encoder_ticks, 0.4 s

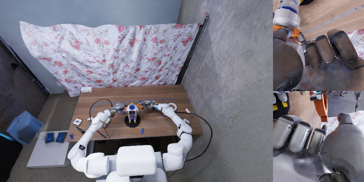R joints -9 -46 -64 -66 73 -9 39, 623 -62 196, -20 97 17, -55 -25 80, 35, tips -47 -133 237, -47 -180 241, -20 -140 138, -1 -142 133, 16 -149 128. L joints 41 50 27 -106 16 -9 -22, 537 60 184, -6 -50 -87, 99 -17 3, 11, tips -79 152 210, -80 176 216, -43 152 124, -25 150 119, -8 162 111. Camera -118 13 1284, 65 -4 -76, -6 -100 1
1943,1525,1320,1294,2875,1949,2488,35,-47,-133,237,-47,-180,241,-20,-140,138,-1,-142,133,16,-149,128,2510,2622,2356,841,2231,1940,1800,11,-79,152,210,-80,176,216,-43,152,124,-25,150,119,-8,162,111

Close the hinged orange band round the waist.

1841,1399,1360,1076,2944,1976,2330,34,-47,-133,237,-47,-180,241,-20,-140,138,-1,-142,133,16,-149,128,2510,2622,2356,841,2231,1940,1800,0,-80,151,210,-80,176,215,-43,152,124,-25,150,119,-8,162,111
